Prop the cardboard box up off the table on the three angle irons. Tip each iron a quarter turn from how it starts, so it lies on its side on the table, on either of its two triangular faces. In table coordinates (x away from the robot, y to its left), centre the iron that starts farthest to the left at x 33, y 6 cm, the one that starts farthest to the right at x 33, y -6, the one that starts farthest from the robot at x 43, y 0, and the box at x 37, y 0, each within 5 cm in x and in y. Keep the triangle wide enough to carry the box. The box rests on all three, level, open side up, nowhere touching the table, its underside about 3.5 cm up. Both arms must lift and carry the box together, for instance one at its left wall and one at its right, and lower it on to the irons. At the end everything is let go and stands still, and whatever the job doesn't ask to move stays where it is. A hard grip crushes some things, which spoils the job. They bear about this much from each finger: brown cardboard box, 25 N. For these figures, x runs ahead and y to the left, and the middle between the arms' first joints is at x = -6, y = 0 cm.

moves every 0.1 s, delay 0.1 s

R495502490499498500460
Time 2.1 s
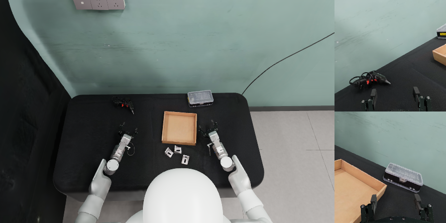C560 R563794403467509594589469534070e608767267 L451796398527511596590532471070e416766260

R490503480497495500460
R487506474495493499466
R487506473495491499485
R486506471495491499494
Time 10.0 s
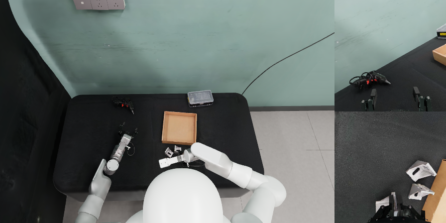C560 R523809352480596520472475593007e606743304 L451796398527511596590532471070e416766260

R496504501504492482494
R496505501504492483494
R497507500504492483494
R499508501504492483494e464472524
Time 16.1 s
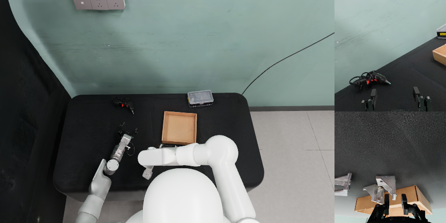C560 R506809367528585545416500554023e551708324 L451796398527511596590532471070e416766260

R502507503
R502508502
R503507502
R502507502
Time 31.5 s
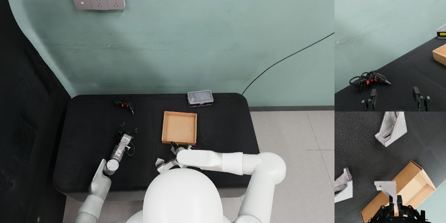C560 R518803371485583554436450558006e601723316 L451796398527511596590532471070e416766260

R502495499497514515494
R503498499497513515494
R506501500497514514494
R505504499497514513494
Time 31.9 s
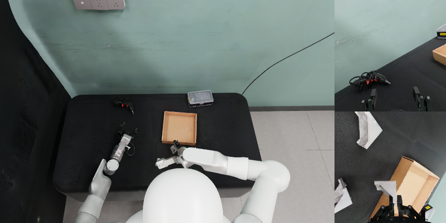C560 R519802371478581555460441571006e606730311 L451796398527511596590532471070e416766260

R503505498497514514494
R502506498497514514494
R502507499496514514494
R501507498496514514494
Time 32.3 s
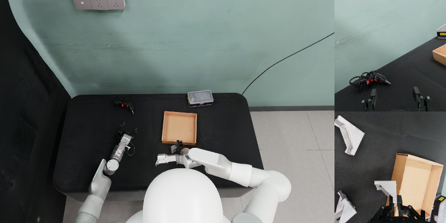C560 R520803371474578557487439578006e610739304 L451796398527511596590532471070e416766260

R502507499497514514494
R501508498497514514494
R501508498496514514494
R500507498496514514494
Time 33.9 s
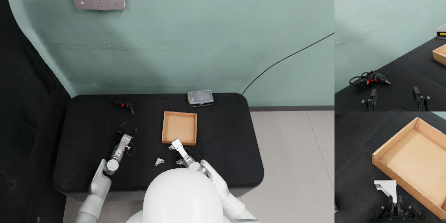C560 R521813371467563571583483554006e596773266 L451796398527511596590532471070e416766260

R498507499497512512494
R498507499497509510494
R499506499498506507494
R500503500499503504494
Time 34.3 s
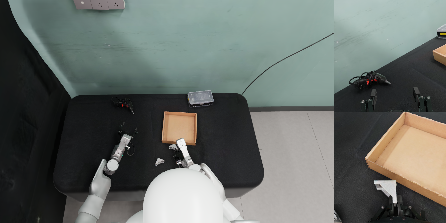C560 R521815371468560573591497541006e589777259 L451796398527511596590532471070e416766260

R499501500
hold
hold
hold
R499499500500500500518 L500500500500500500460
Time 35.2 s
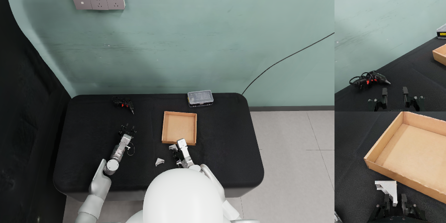C560 R521816371468560573592500540023e588777258 L451796398527511596590532471028e416766260

hold
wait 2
R503493492 L511501497498503501500
R507487484 L522503495496506503500
R514478491500502500500 L529502493495509504500
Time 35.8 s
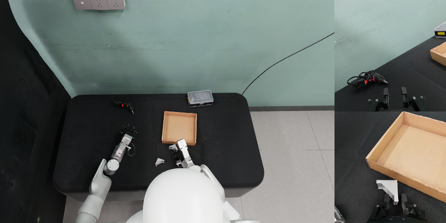C560 R521814369468560573592500540023e589777257 L454797397529514595589533468025e415765260

R519472502499503500500 L529501493494511505500
R514477506 L519500496496508504500
R513487518501503500500 L515499497497506503500
R515494527499504500500 L518501495496507503500
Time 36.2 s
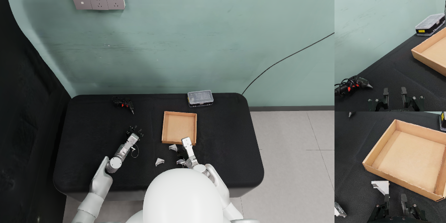C560 R527806369470561574593500537023e590776256 L464798395540522589582534455025e414764262

R517492535499504500500 L521500495496508503500
R512493525 L514500497497505503500
R512495525500503500500 L516500497496506503500
R514499529499504500500 L522501495495509504500
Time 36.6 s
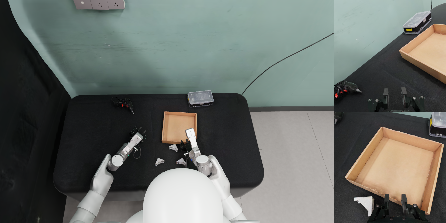C560 R532804380474562574594500533023e588776264 L471799393546529584576534445025e413763264

R514497528500504500500 L520499496496508504500
R514497528500504500500 L523500495495509504500
R515498531499505500500e498494526 L529502493493511505500
R516497533499506500500e496493527 L531500493493512505500
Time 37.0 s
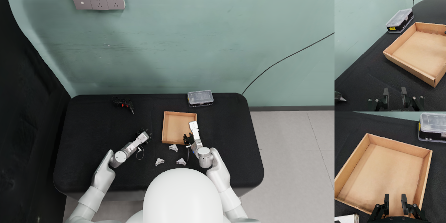C560 R538804391478563575596501528023e586775272 L480800390555539574566533433025e412761269

R515497530499506500500 L531500494494512505500
R512499526499506500500 L527501495494512506500
R511499523499506500500 L524502495493512506500
R509499520499506500500 L520500497493512505500
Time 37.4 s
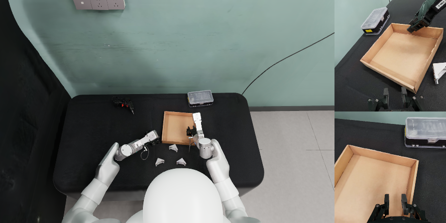C560 R543804402485564575598500519023e584773281 L492802387563551558551530419025e414759277

R509498519499506500500 L518500498493512505500
R508498517499506500500 L515501498493512506500
R508498516499506500500 L515500498493512506500
R507499513499506500500e495494513 L513500499493511506500
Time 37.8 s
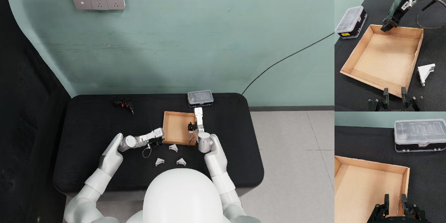C560 R546804409491566575599501511023e579771286 L499803384568562540533523408025e417755287

R506499512499506500500e496494512 L512500500493511506500
R505500511499505500500 L510500500493512506500
R504500510499506500500 L510500500493512505500
R504499509499506500500 L509500500493512505500
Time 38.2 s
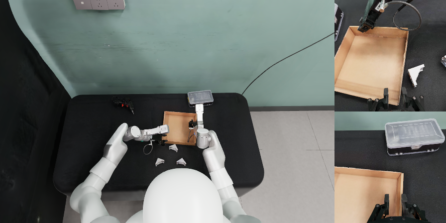C560 R549805413498567574600500503023e577769290 L503803383568571521515514402025e423750298

R503499509499505501500 L509500500493511506500
R503498506499504500500 L506498502496506504500
R503499506499503500500e503494508 L506499501497506502500
R503500506499503500500e504494509 L505502499496507503500
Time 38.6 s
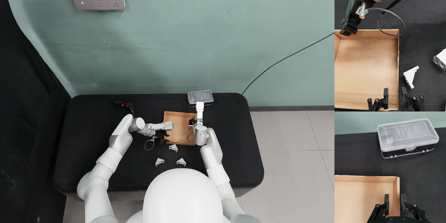C560 R550805416502569573600501496023e573768293 L506804382565576505501506400025e430744307

R507499507500503499500 L506500500497506503500e513483516
R504499506500503500500 L506499500497505503500e511483514
R502500506 L503502501498505504500
R501499504 L505500500499503501500
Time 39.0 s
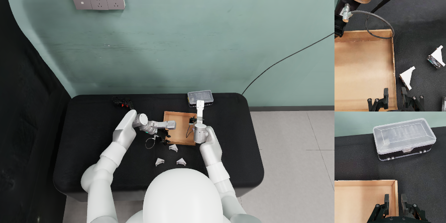C560 R551805418506569572600500492023e573766296 L508804382562578496493501400025e435739312

R501499502
hold
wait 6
R502503503 L497503499
R502507505 L495505499
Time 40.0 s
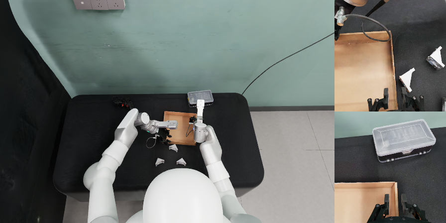C560 R551805419506569572600500492023e573765297 L509804382562578495491500400025e437738313

R503509506 L495508498
R502509505 L496509499
R502508505 L497510499500499500500
R501508505 L499509499e498496501
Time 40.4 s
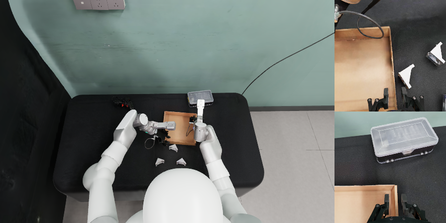C560 R552809421505569572600501492023e573764299 L507807381562578495491500400025e437739312

R501505503e506495505 L500506499e498494503
R499504502e507496505 L497506501
R504505503 L499506501500499501500
R503505503 L501506500
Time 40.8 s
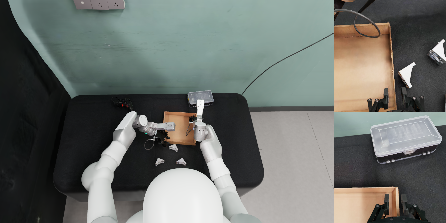C560 R552811423505569572600501492023e574762300 L507809381562578495492500400025e436738313

R502505503 L501506499
R501505504 L501507500
R500504502 L501505500
L501503499
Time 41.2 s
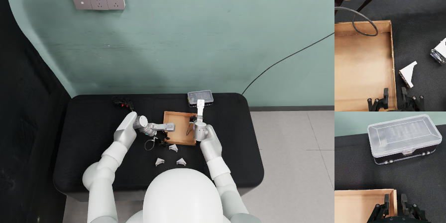C560 R553813424506569572600501491023e574761302 L507811381562578496493500400025e437738313

hold
hold
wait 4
R500500500500499500484 L501500500500500500481
R500500500500499500484 L501500500500500500481
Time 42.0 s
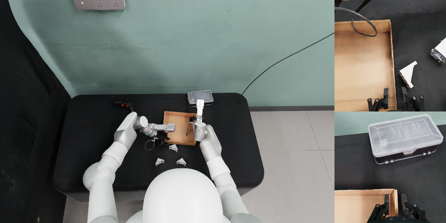C560 R552813424505569572600500492020e574761302 L507812381562579496493500400021e437739313

R502500500500500500490 L501500500500500500488
R502500500
hold
hold
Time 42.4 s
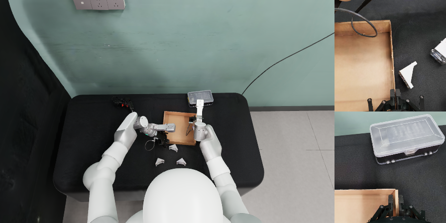C560 R552813424505569572600500493009e574761302 L507812381562579496493500400002e437739313

hold
R501489499 L499489500
R501478499 L499478500
R500467500 L499465500
R499462499 L499459499
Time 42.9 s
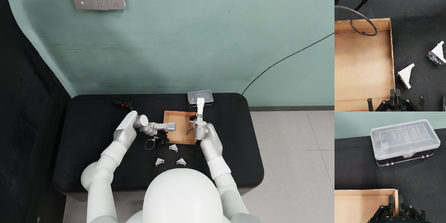C560 R552807424505570571600500493009e575762301 L507807380561579495493499400002e434737312

R495470487 L495469487
R491481474 L491481474e461492487
R491495477e507511485 L491493477e470493489
R489499476e508510485 L489497476
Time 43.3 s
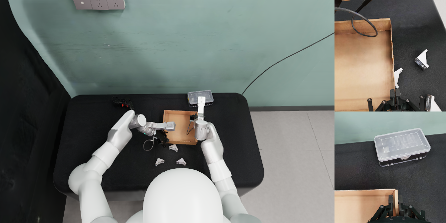C560 R551797417506569572600500492009e575765297 L506797374562578496493500400002e424734309

R491498471500499499500 L492496470500499500500
R490501476 L492499474
R490502476 L492500474
R490500470500499501500 L491499469
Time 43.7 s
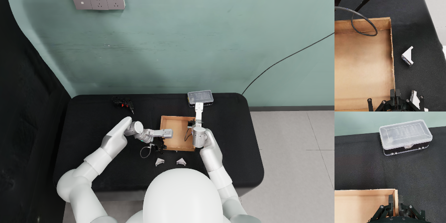C560 R548796408505569572600499493009e577769291 L503796364561579496494500400002e414734304

R492502478e509506486 L493500477e481495487
R493502481e511504489 L494500480500499500500e484495488
R492500478 L494499477
R489502475500498500500 L492501472
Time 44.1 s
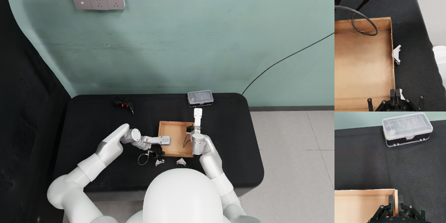C560 R545796399504569572600500494009e579772285 L500796355561579497495500400002e407733298

R491504476 L493502474
R492503479 L494501477500499499500
R493503481e507503488 L495501479
R493503484e508502491 L495501482
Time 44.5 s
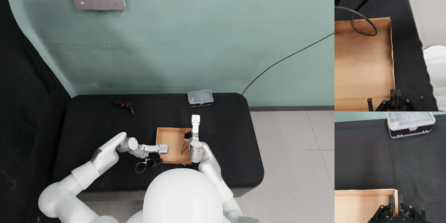C560 R542797390503570572600500495009e580774279 L498797345562579498496501400002e401733291

R495503486501498500500 L496501484499499500500
R495503487 L497502486
R496504488 L497502487
R496504490 L497502489500499499500
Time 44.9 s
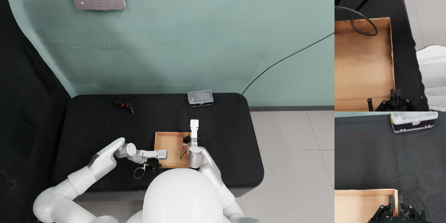C560 R540798384502569572600500497009e583775275 L496798339561579498497500400002e398733287

R496504491500499500500 L498503489
R497506494 L499505492500499500500
R498507497 L500506495
R498506498 L500504496
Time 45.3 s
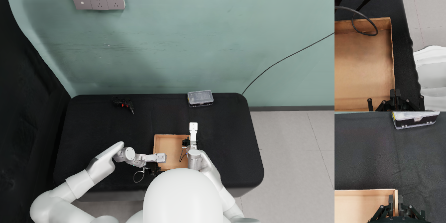C560 R539800381502569572600500498009e583776273 L495799336562579499498501400002e396733284

R499506499 L500505497
R499507500500499500500 L500506499500499499500
R499507500 L501506499
R499507500 L500506499
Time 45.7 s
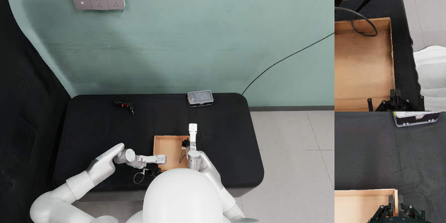C560 R538802381501569572600500498009e584776272 L496801336562579500499501400002e396734283

R500507500 L500506499
R500505500 L500504499
R500503499 L500503499
R500502499 L500502499
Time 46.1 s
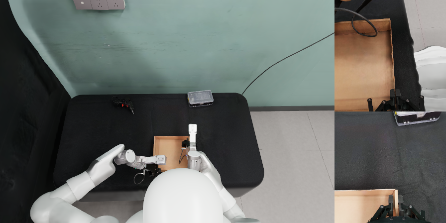C560 R538804381501569573600500499009e584775272 L496803336562578500499501400002e397734283

R500502499
R500502499
R500502499
hold
R500501499499500500520 L499501500499500501528
R500501500499500500520 L499501500499500501528
R499499500500500500515 L500499501500500500520
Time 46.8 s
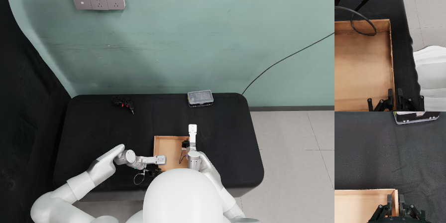C560 R538804381501569572600500498020e584775272 L496804335562579499499500400017e397734283

R498498501 L500498501
R498498501 L500498501
L500498501
hold
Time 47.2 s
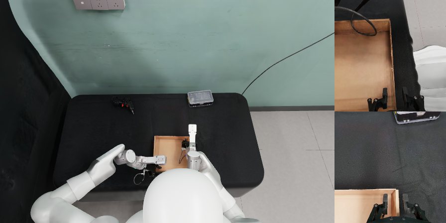C560 R538804381501569572600500498028e584776272 L496804335562579499499500400029e397734283

R501489500 L500488500
R501478500 L499478500
R505466501 L494467502
R509462501 L490463501
R513466502 L487468502
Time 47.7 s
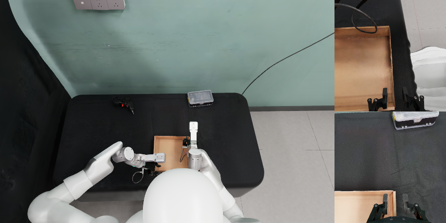C560 R540795381502570572600499499028e582776273 L494794335562579499499499400029e395731283

R513474501 L487475502
R508487501 L492487501
R502495501e505498502 L497495501
Re505499501
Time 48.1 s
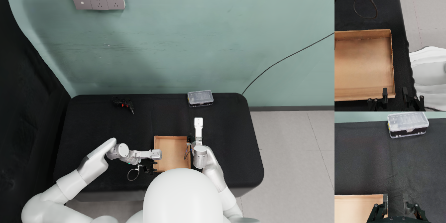C560 R543787381501569572600500498028e581775274 L490786336562579500499500400029e392727281

hold
hold
hold
hold
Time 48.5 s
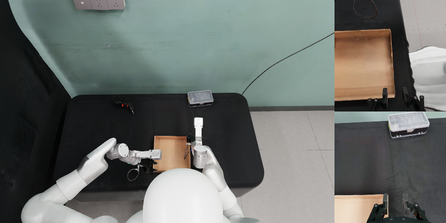C560 R543787381501569572600500498028e582775275 L490786336562579499499500400029e392727281

hold
hold
hold
hold
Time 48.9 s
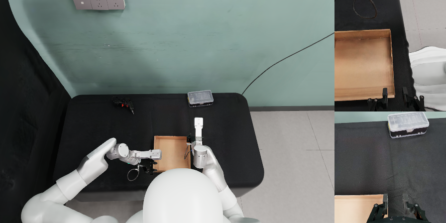C560 R544787381501569572600500498028e582775275 L490786335562579499499500400029e392727281

hold
hold
hold
hold
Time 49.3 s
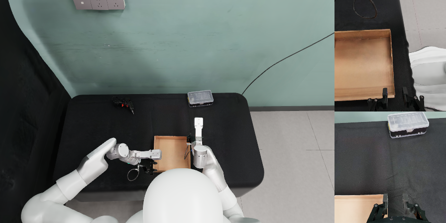C560 R544787381501569572600500498028e582775275 L490786335562579499499500400029e392727281

hold
hold
hold
hold
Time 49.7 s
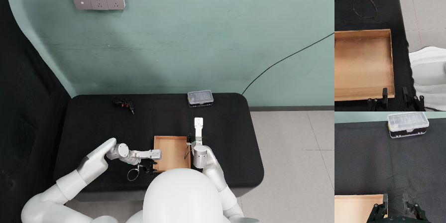C560 R544787381501569572600500498028e582775275 L490786335562579499499500400029e392727281

done
